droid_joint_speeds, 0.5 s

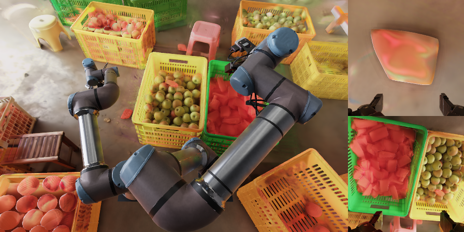R joints 44 -127 111 -94 -69 -42, 374 -260 712, 48 2 -88, 0 100 2, 88. L joints 108 -5 32 -118 -90 -93, 785 599 51, 0 0 -100, -93 -37 0, 87. Camera -187 24 1305, 51 -1 -86, 0 -100 2

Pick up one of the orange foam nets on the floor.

[0.00, 0.00, 0.00, 0.00, 0.00, 0.00, 0.00, 0.00, 0.00, 0.00, 0.00, 0.00, 0.00, 0.00]
